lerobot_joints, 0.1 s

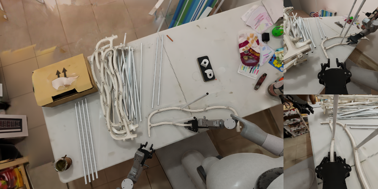R joints -21 28 -27 -103 -1 9 30, 271 -13 16, 39 75 -53, 89 -46 -1, 15. L joints 38 38 -15 -98 -25 5 -59, 274 258 80, 48 -74 -47, -74 -63 23, 27. Camera 366 258 1231, 17 -9 -98, -46 -89 0
{"right_j1.pos": -20.9, "right_j2.pos": 28.1, "right_j3.pos": -27.0, "right_j4.pos": -102.8, "right_j5.pos": -1.2, "right_j6.pos": 8.8, "right_j7.pos": 30.3, "right_grip.pos": 22, "left_j1.pos": 37.9, "left_j2.pos": 37.7, "left_j3.pos": -15.3, "left_j4.pos": -98.0, "left_j5.pos": -25.3, "left_j6.pos": 4.7, "left_j7.pos": -58.5, "left_grip.pos": 38}

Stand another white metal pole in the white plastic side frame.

{"right_j1.pos": -20.9, "right_j2.pos": 28.1, "right_j3.pos": -27.0, "right_j4.pos": -102.8, "right_j5.pos": -1.2, "right_j6.pos": 8.8, "right_j7.pos": 30.3, "right_grip.pos": 0, "left_j1.pos": 35.5, "left_j2.pos": 46.7, "left_j3.pos": -18.1, "left_j4.pos": -94.6, "left_j5.pos": -25.4, "left_j6.pos": 16.1, "left_j7.pos": -60.1, "left_grip.pos": 32}
